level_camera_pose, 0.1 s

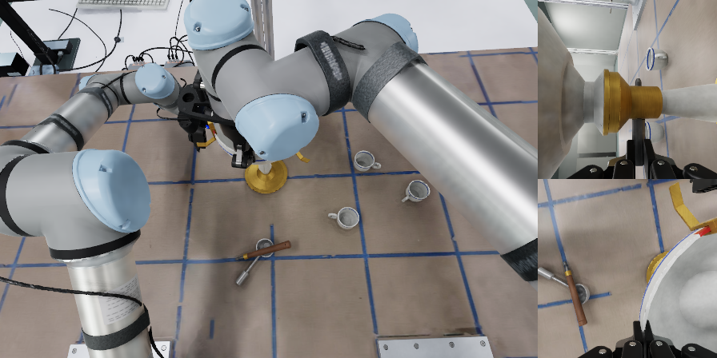R -68 529 298, 0 100 0, 15 0 99, 4. L -56 684 441, 90 17 -40, -18 98 2, 11. Camera 814, -5 91 42, 100 5 0
R483632324500600500515500599004 L486671360590517460482598502011

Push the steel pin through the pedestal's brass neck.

R483632324500600500515500599018 L486671360590517459482598502025
